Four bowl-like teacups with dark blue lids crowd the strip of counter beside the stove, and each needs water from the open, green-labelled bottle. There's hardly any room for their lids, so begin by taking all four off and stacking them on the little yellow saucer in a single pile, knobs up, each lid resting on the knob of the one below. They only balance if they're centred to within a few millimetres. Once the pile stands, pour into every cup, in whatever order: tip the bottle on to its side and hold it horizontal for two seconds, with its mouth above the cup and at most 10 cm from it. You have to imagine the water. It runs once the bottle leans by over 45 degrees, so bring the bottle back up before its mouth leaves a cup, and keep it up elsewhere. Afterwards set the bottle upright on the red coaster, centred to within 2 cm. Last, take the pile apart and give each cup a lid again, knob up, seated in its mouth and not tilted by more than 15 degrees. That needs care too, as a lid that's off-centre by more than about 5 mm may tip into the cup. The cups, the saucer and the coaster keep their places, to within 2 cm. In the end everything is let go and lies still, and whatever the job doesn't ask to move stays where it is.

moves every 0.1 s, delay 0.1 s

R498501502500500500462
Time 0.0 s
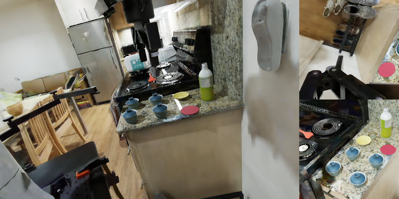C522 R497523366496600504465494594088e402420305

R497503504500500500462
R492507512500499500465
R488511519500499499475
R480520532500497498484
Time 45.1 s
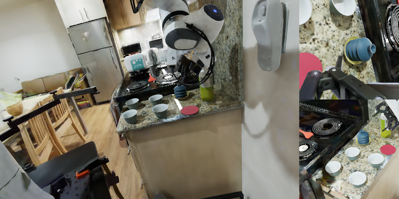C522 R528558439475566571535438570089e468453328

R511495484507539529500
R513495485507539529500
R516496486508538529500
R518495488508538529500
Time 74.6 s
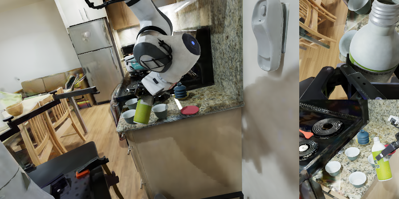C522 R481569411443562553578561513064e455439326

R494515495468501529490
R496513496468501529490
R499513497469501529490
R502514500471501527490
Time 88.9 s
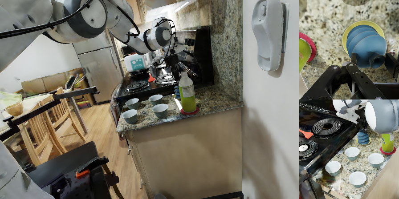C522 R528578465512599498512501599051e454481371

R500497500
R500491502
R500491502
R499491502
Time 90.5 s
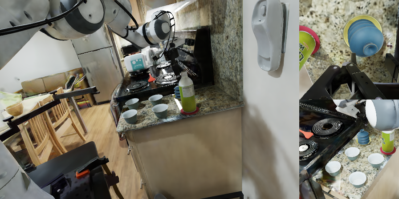C522 R530569465513599498512500599051e453479371

R500510508
R500510507
R499509506
R499507505
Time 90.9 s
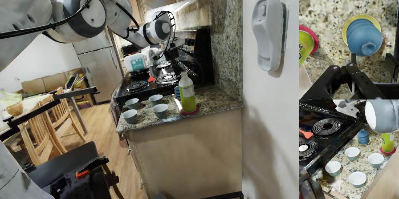C522 R530570466513599498512501599051e454480371

R498505505
R498505504
R498505504
R499504503
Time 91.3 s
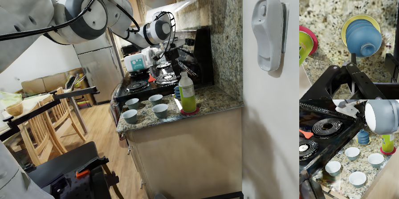C522 R530571467512599498511501599051e454482372

R499503502
hold
hold
hold
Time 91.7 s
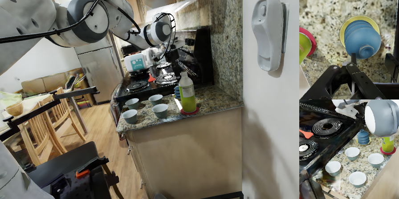C522 R530572467512599498511500599051e454484372

hold
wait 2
R500505497
R500510496
R500514496
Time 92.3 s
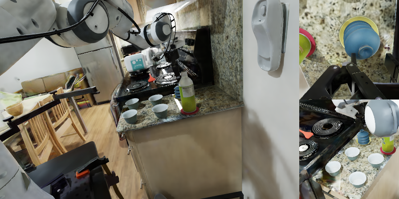C522 R530572467512599498512500599051e454484372

R500517496
R501515496
R502512498
R503507499
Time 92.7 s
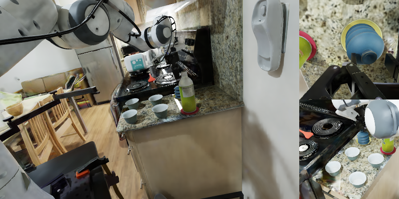C522 R529576466510599497512502599051e454485372

R503504500
R504503500
R504503500
R504503500
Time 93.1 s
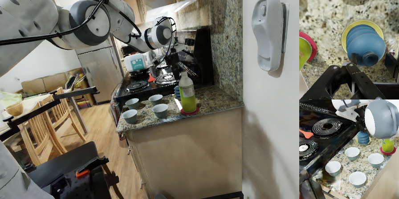C522 R529576467511599497511502599051e454485372

R503502499
R501501498
hold
R499498498
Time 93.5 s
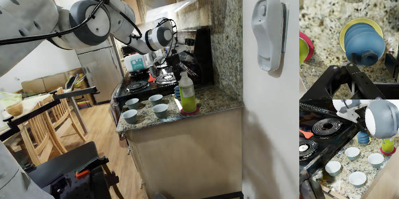C522 R530578467512599499511500599051e454485372

R499496498
R499496499
R499497499
hold
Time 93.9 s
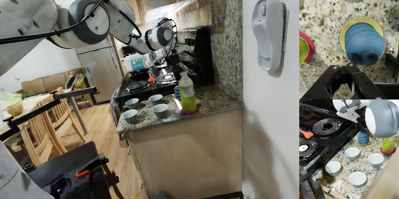C522 R530577467512599499511500599051e454484372

hold
hold
hold
hold
